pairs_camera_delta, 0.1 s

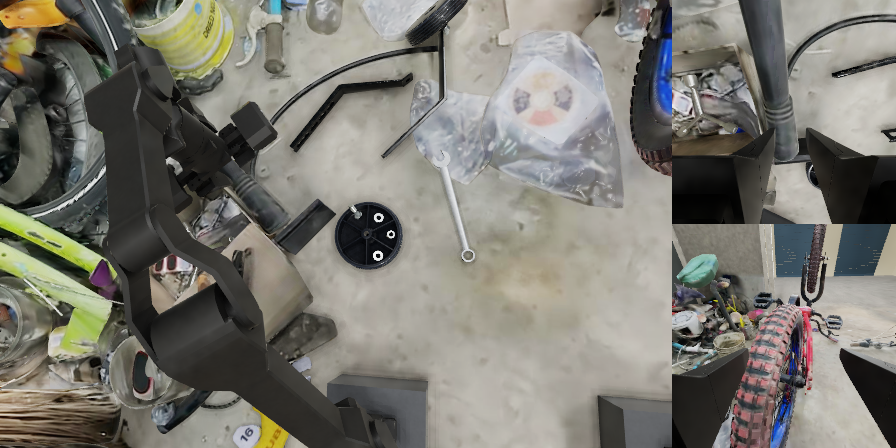R 329 -140 152, 8 -92 38, 98 -1 -22, 86. L -154 -77 676, 23 19 95, 80 -59 -7, 28. Camera 743, -23 -19 -95

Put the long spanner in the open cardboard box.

R: position x=+0 y=+0 z=+0 | L: position x=+104 y=-23 z=+12 rotation rx=+1.8 ry=+1.2 rz=+6.0 grip=+1
